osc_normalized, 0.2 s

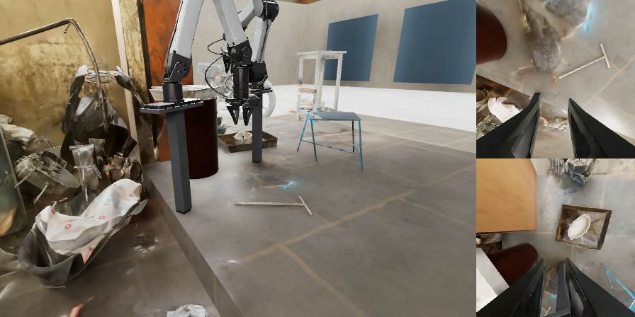R 234 -417 488, 32 -7 -94, -46 -88 -9, 32. L -124 86 307, 1 0 -100, -100 0 -1, 42. Camera -615 963 495, 47 -82 -32, -87 -50 -2

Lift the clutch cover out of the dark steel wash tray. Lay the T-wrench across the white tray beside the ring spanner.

[-0.030, -0.063, -0.173, 0.022, 0.029, -0.109, 0.35, -0.082, 0.011, -0.117, 0.005, 0.001, -0.132, 0.12]
